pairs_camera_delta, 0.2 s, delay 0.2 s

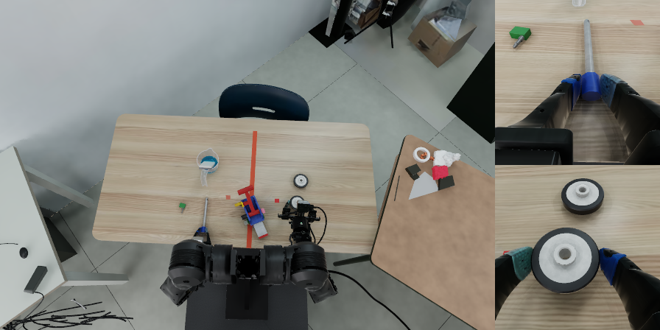R 207 160 1305, 5 -62 78, 100 9 1, 63. L -183 270 1296, 6 -80 60, 100 5 -3, 17. Camera 1324, -1 -35 -94

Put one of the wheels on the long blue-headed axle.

R: position x=-11 y=-10 z=-12 rotation rx=-6.4 ry=-9.4 rz=+14.5 grip=-41 | L: position x=+0 y=+0 z=+0 grip=-17
